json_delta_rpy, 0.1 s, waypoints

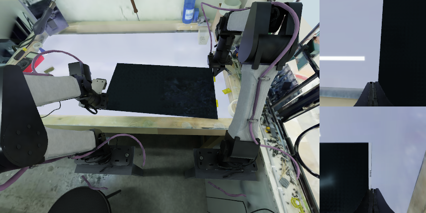R 410 -248 14, -13 -4 -99, -4 -100 4, 0. L 222 296 14, 32 16 -93, -1 -99 -17, 0. Camera -82 -2 549, 48 4 -87, 4 -100 -2

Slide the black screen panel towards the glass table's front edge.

{"right": {"position": {"x": -1.1, "y": -9.2, "z": -9.0}, "rotation": {"roll": -0.5, "pitch": 1.0, "yaw": 2.4}}, "left": {"position": {"x": -37.9, "y": -21.1, "z": -11.7}, "rotation": {"roll": -1.6, "pitch": 4.5, "yaw": 1.8}}}
